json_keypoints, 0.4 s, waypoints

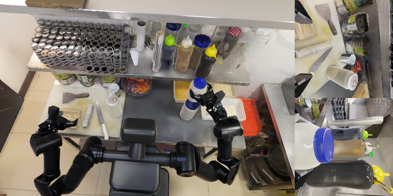R 431 -310 389, 85 52 -1, 52 -85 -1, 93. L 254 439 225, 74 -30 -60, -36 -93 2, 107. Camera -165 -45 1275, 49 2 -87, 7 -100 2
{"right": {"points": [328.7, -372.2, 390.3, 401.9, -261.6, 390.0, 460.5, -358.0, 388.7]}, "left": {"points": [165.1, 474.8, 297.2, 231.3, 379.7, 226.6, 277.3, 497.7, 224.4]}}

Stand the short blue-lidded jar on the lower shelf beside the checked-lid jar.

{"right": {"points": [335.2, -501.7, 483.7, 421.2, -405.1, 484.3, 464.2, -491.7, 484.0]}}
